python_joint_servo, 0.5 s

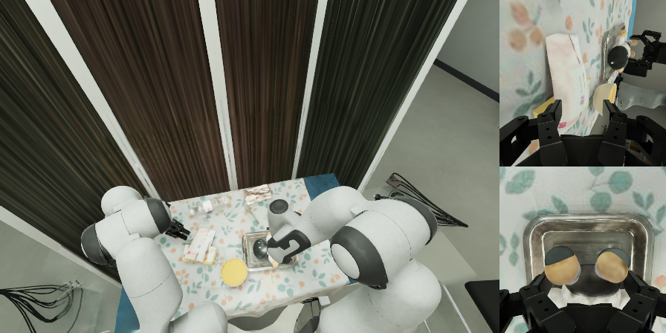R joints 6 4 17 -157 -16 158 84, 355 -96 59, 0 -8 -100, -100 2 0, 85. L joints 24 40 7 -104 -35 85 20, 438 344 77, -36 -81 -46, -8 -47 88, 50. Camera -82 52 1092, 67 -4 -74, -9 -100 -3
right.servo_j([0.100, 0.074, 0.302, -2.735, -0.272, 2.761, 1.461])
right.gripper.move(0.085)
left.servo_j([0.412, 0.706, 0.119, -1.807, -0.610, 1.491, 0.354])
left.gripper.move(0.050)

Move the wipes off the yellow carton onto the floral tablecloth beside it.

right.servo_j([0.107, -0.141, 0.336, -2.743, -0.056, 2.576, 1.295])
left.servo_j([0.408, 0.705, 0.121, -1.804, -0.605, 1.494, 0.352])
